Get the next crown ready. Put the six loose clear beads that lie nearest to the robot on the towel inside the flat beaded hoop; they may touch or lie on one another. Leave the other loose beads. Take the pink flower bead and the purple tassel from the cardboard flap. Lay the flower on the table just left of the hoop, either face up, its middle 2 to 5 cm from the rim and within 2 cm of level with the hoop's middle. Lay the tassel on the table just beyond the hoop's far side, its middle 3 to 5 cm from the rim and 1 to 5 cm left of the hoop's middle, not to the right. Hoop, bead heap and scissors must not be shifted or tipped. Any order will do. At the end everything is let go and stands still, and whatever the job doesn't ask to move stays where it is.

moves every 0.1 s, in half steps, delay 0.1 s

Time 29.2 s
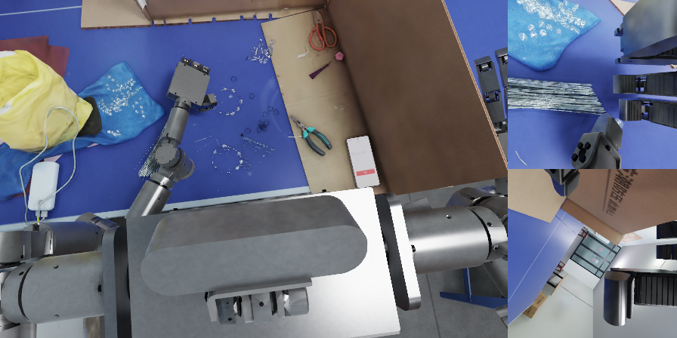C580 R617646314489534593503594466124e650654206 L458723354478598504493495600008e411690239

L601492498506558497500e457486553
L581488494507552495500e460484550
L559486491510544497500e460482546
L543484491509536493500e465484538
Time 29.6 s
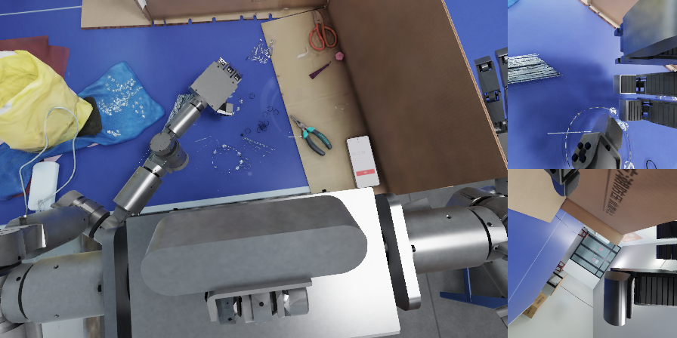C580 R617646314489534593503594466124e650654206 L475722353483597516529489595008e403688248

L529484491505528493500e472486529
L517486494505518495500e479488522
L508492497504510497500e488494513
Le496498503
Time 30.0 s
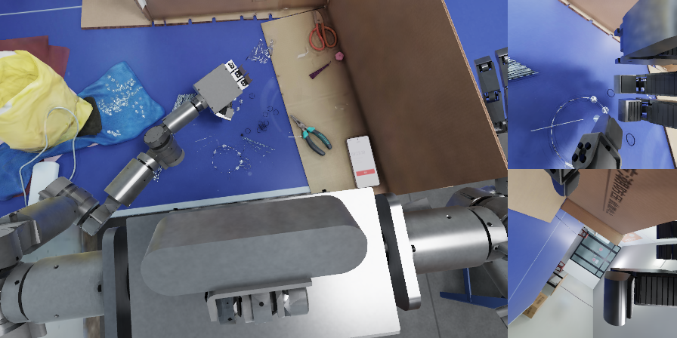C580 R617646314489534593503594466124e650654206 L481719351491597524546483587007e397685254

hold
hold
hold
hold
L500484500500500500515
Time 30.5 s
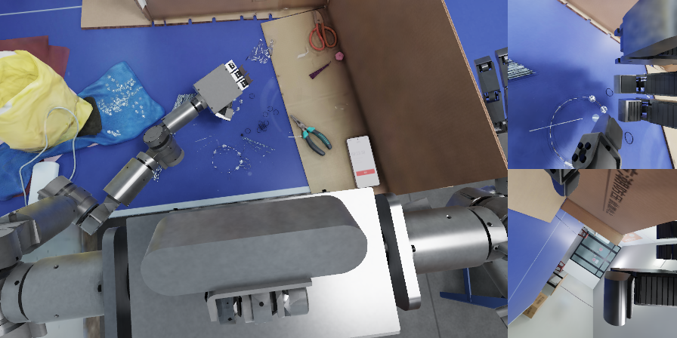C580 R617646314489534593503594466124e650654206 L481719351492597524546483587007e396684255

L500470502500500500515
L498466502500500502507
L498466500
L498480502
